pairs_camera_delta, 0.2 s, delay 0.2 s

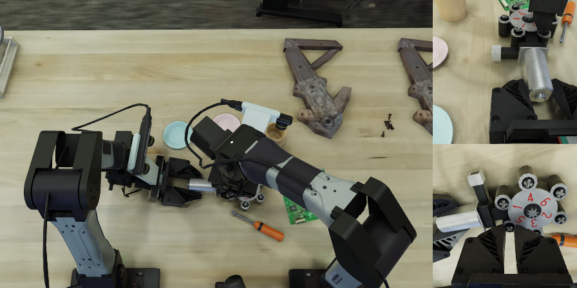R 37 115 866, 0 37 93, 95 28 -11, 11. L -46 105 907, 95 19 24, -9 92 -38, 29. Camera 893, -1 -38 -93

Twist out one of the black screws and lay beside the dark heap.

R: position x=-2 y=+0 z=-1 rotation rx=-0.4 ry=-20.7 rz=-52.9 grip=-11 | L: rotation rx=+0.0 ry=-0.1 rz=+0.0 grip=-29
